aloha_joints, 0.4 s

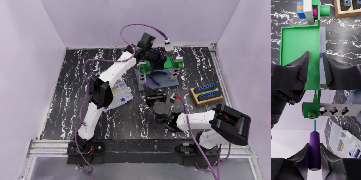R joints 64 81 26 48 57 92, 267 -27 191, 99 13 -7, -6 -8 -100, 22. L joints -38 134 135 -44 31 29, 420 -119 197, 16 -80 -58, -98 -17 -4, 29. Camera -186 13 939, 51 2 -86, 1 -100 -2
[-0.669, 2.337, 2.360, -0.773, 0.548, 0.507, 0.33, 1.125, 1.410, 0.452, 0.835, 0.990, 1.609, 0.25]

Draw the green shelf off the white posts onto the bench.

[-0.677, 2.348, 2.359, -0.802, 0.532, 0.516, 0.33, 1.119, 1.407, 0.470, 0.837, 0.987, 1.603, 0.00]
